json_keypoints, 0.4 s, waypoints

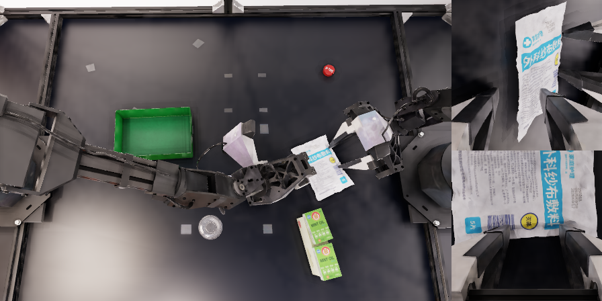R 50 -241 17, -20 55 -81, 94 35 1, 41. L 8 -153 25, 29 -70 -65, 26 -60 76, 34. Camera -131 -4 693, 27 1 -96, 0 -100 -1
{"right": {"points": [74.5, -306.3, 115.0, 22.1, -251.3, 17.2, 78.8, -230.0, 17.7]}, "left": {"points": [-27.5, -69.4, 103.4, 14.8, -169.1, 45.2, 0.9, -137.1, 4.7]}}

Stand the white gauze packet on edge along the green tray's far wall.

{"right": {"points": [74.6, -306.4, 115.0, 22.5, -251.4, 17.2, 78.9, -230.2, 17.6]}, "left": {"points": [-28.2, -76.4, 106.0, 14.5, -175.8, 47.4, 0.2, -143.0, 6.6]}}
